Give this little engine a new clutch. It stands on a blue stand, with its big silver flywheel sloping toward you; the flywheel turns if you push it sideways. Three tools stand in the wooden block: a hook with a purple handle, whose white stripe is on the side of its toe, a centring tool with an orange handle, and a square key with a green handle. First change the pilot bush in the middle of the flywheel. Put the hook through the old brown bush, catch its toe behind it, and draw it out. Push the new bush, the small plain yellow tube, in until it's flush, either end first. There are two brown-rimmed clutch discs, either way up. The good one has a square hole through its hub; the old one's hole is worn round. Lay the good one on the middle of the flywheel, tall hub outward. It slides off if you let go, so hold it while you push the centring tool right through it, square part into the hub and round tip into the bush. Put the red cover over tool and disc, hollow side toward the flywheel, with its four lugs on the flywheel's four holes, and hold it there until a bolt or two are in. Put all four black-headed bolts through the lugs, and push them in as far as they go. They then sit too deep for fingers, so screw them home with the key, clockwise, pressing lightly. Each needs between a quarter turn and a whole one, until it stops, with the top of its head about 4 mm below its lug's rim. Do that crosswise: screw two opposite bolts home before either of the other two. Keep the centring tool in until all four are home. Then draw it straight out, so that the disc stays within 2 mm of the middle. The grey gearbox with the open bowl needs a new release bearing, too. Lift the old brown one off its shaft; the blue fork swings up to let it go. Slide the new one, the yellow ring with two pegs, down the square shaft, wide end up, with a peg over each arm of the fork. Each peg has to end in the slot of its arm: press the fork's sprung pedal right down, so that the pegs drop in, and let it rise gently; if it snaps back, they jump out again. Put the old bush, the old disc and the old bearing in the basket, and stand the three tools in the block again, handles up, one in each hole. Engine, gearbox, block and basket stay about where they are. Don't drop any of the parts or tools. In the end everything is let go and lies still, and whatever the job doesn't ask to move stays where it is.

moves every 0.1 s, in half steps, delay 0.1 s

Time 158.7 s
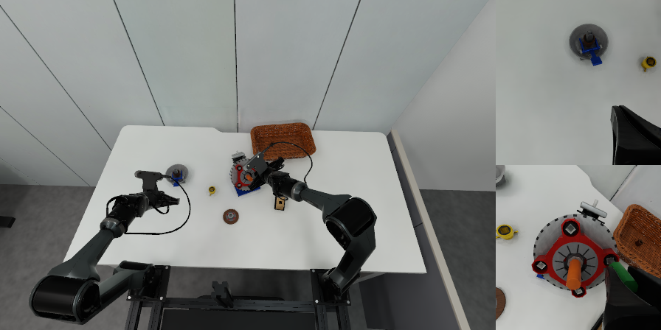C558 R514721379470570565580481557018 L426716347505588548599500490000

R503492490491522520490
R503494490498506503490
R507490488501494494490
R509486484505488487490
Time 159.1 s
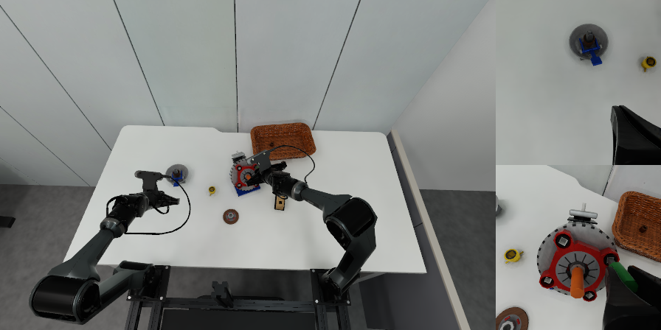C558 R514721378470570565586491550018 L426716347505588548599500490000

R509486484506486485490
R506486485517460459490
R505488484528432433490
R505490484537410413490
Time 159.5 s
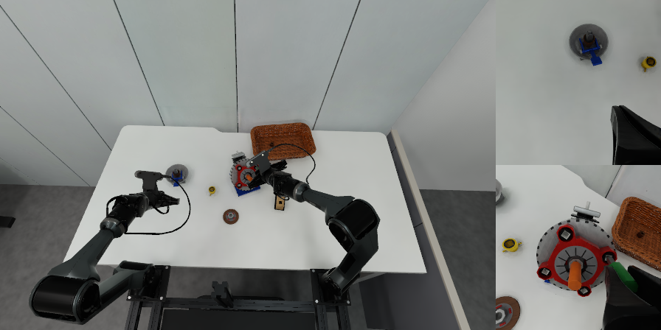C558 R515720377470570564572473564018 L426716347505588548599500490000

R504490486541404406490
R503494490541402406490
R502496492541402406490
R501496494540402405490
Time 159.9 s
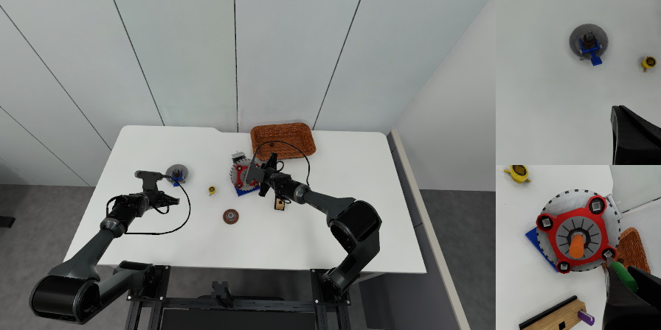C558 R517720377472572563506436576018 L426716347505588548599500490000

R501498494540404405490
R498500499528434437490
R498502503514466469490
R497506505504488489490
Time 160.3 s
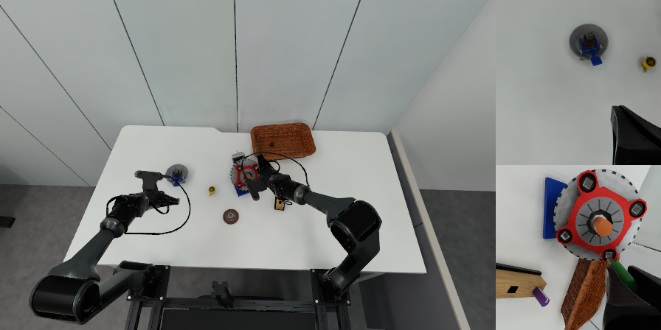C558 R517719378473573563452433557018 L426716347505588548599500490000

R497512505500496496490
R498512508
R497510510
R499506506490526524490
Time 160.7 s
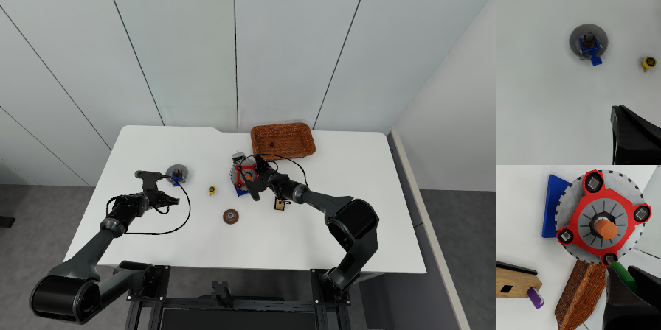C558 R516721379473573563450434555018 L426716347505588548599500490000

R501504503481550549490
R502502501473570565490
R500502500470574571490
R502502501469576572490
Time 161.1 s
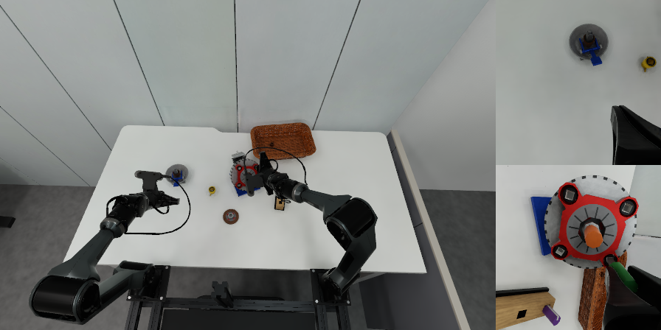C558 R516722379471572563490432573018 L426716347505588548599500490000

R502502501468578574490
R502502501468580574490
R502500501468580574490
R503500502468580574490
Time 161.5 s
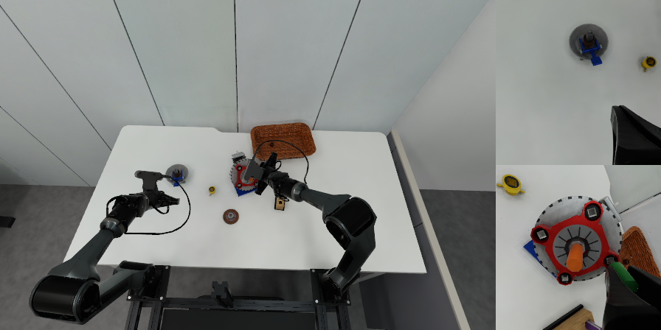C558 R514722379469571564548454574018 L426716347505588548599500490000

R504500500468578574490
R503500499468578574490
R503500499468578574490
R503500499468578574490
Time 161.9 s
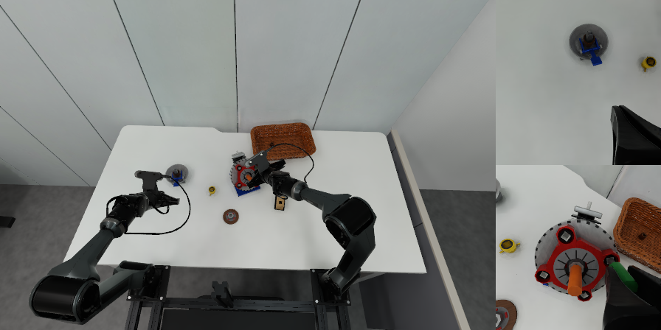C558 R514722379469569565587493548018 L426716347505588548599500490000

R502500501468578574490
R501500498468576574490
R503500499468576574490
R503498499468576574490
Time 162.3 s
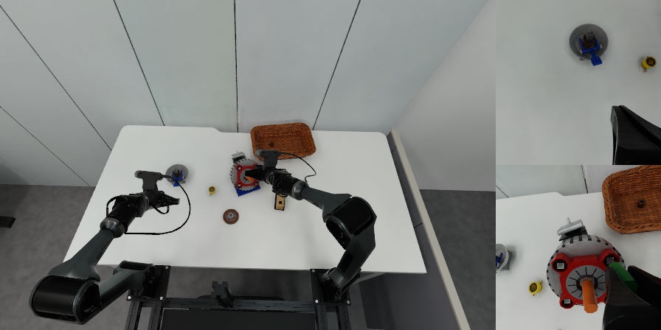C558 R513721380471568567593536504018 L426716347505588548599500490000

R501498498468576574490
R501498498480552551490
R501498498489528526490
R501498498498508508490
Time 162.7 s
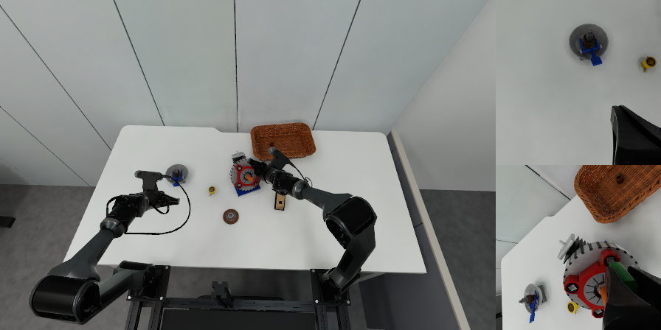C558 R513720380473568568573561469018 L426716347505588548599500490000

hold
hold
hold
hold
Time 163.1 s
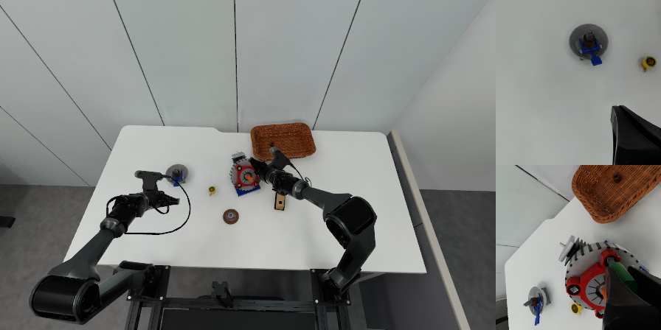C558 R513720380473568568572561468018 L426716347505588548599500490000

hold
hold
R502496492501494494490
R503492488504488489490
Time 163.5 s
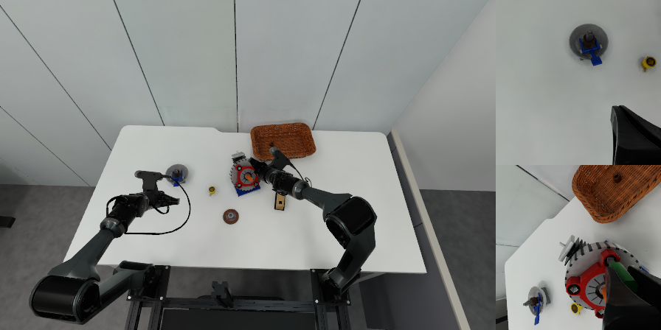C558 R513720380473568568573561469018 L426716347505588548599500490000

R503490488505488487490
R507490488505488484490
R506488485506486482490
R505490487505486484490
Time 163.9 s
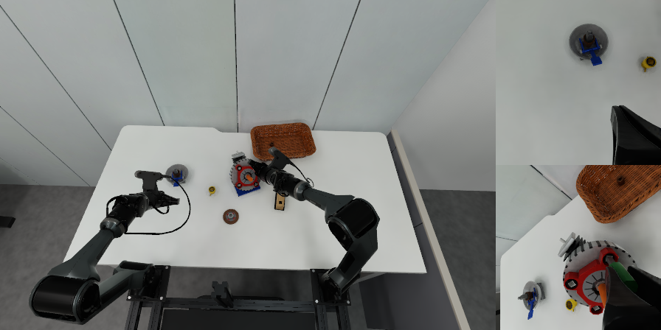C558 R514719379472568568580556477018 L426716347505588548599500490000

R504492489514462460490
R504494489525436434490
R504494489534414414490
R503494490539406407490
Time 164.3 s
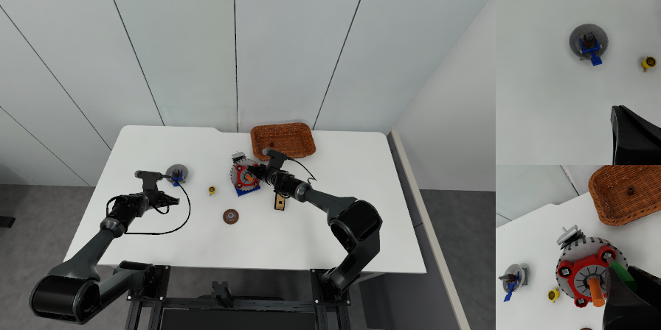C558 R514718377471568567594532508018 L426716347505588548599500490000

R501498494540404405490
R499500497540406405490
R499502497540406405490
R498504499540406405490
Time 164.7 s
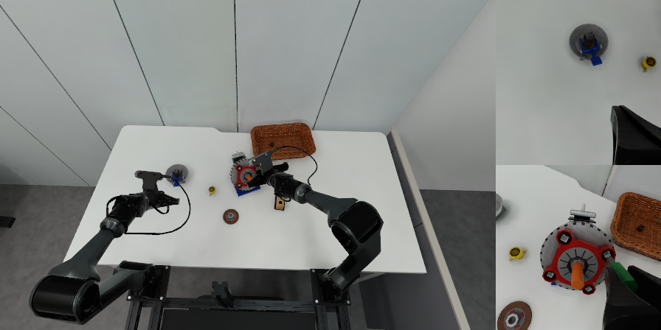C558 R515719376470570565577478560018 L426716347505588548599500490000

R500508504526436436490
R498510508512468468490
R496512507503490490490
R496514507
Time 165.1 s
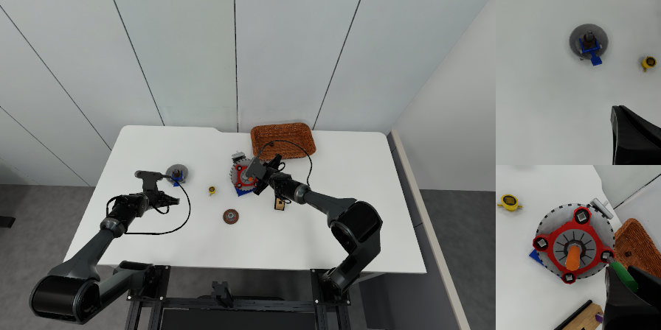C558 R516719376470571564548453574018 L426716347505588548599500490000

R497512510
R496514511
R495514513
R497510512489526523490
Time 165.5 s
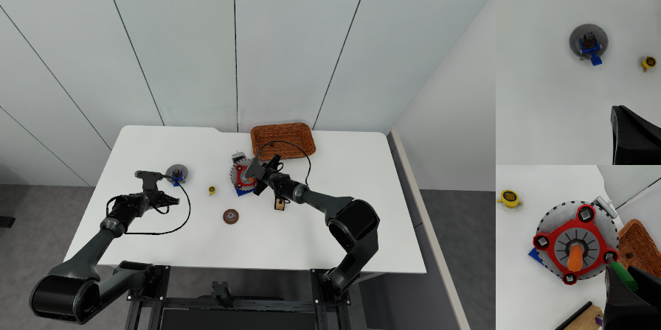C558 R515721377470571564547452575018 L426716347505588548599500490000

R501506510480550546490
R502502508472568563490
R502504508470576571490
R502504508470576571490
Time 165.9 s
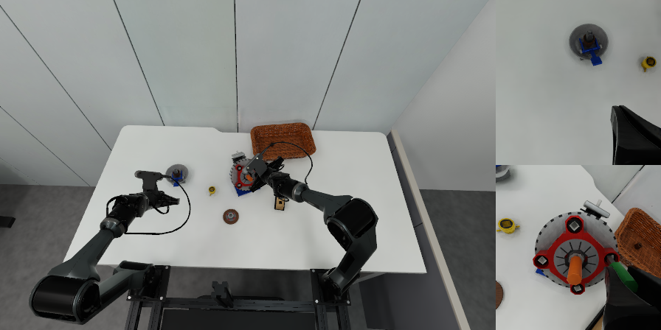C558 R514721378469569565577478560018 L426716347505588548599500490000

R501506505470574571490
R501506505468574570490
R501504505468574570490
R500504504468574570490
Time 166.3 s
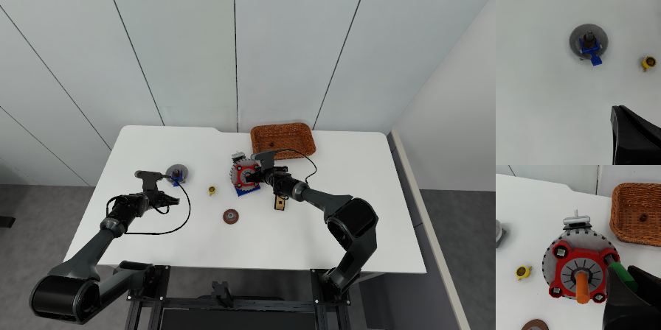C558 R513720378470568567595518524018 L426716347505588548599500490000

R500504504468574570490
R500504504470574571490
R500504504470574571490
R500504504478550550490
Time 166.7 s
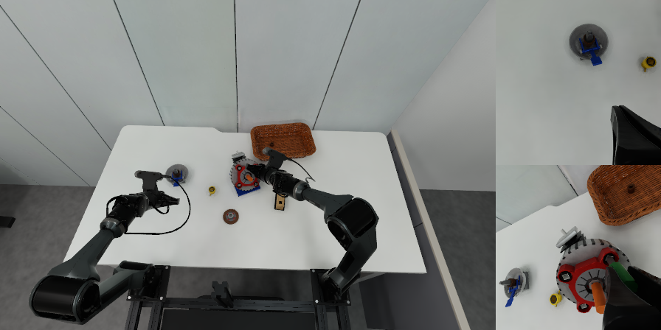C558 R513720379472567568582554480018 L426716347505588548599500490000

R499504502487526527490
R499504502495510509490
R499504502
R499504502
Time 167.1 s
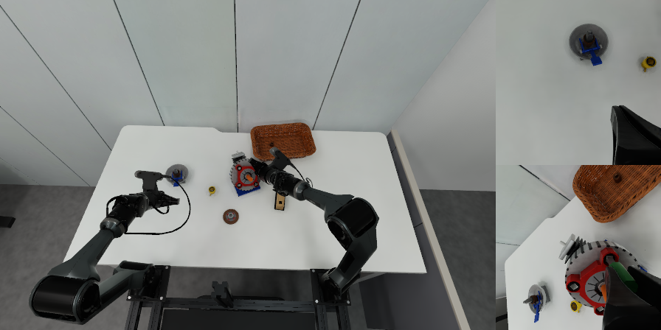C558 R513719380472568568573561469018 L426716347505588548599500490000

R499504502
R499504502
R501504503
hold
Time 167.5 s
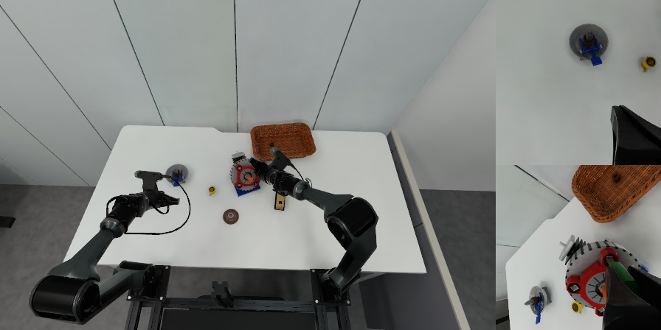C558 R513720380473568568572561468018 L426716347505588548599500490000

hold
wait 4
R505494499498504503490
R508490498496510507490
R510482487496504502490
